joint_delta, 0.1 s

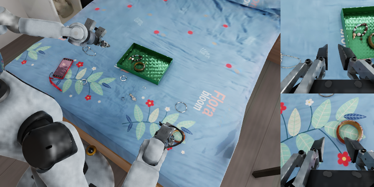R joints -105 40 52 120 60 -41 10, 377 -408 59, 63 2 -78, 2 -100 -2, 42. L joints -19 -46 67 -96 -118 19 -55, 638 182 145, 64 -1 -77, -1 -100 0, 24. Camera -16 -500 1011, 45 30 -84, 56 -83 0

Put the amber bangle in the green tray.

R501448481491572491559494 L509563506434513472489501
